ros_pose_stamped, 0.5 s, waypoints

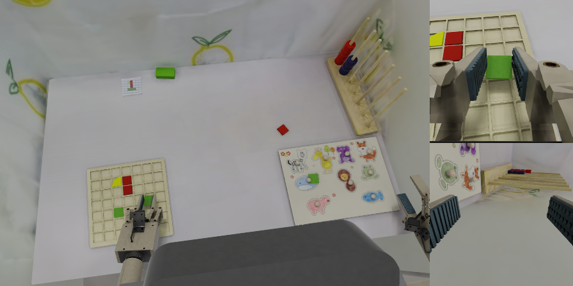R 224 -450 129, 94 0 -35, 35 3 94, 76. L 283 188 47, 76 -7 -65, -9 -100 0, 24. Camera 133 30 904, 32 -4 -95, -13 -99 0
right_pose: {position: {x: 0.2235, y: -0.4501, z: 0.1293}, orientation: {x: 0.574, y: 0.589, z: 0.397, w: 0.407}}
right_gripper: {position: 0.0756}
left_pose: {position: {x: 0.2832, y: 0.1885, z: 0.0470}, orientation: {x: 0.907, y: -0.043, z: 0.418, w: 0.021}}
left_gripper: {position: 0.0242}

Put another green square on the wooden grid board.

left_pose: {position: {x: 0.2641, y: 0.2186, z: 0.0404}, orientation: {x: 0.910, y: 0.019, z: 0.414, w: -0.007}}
left_gripper: {position: 0.0193}
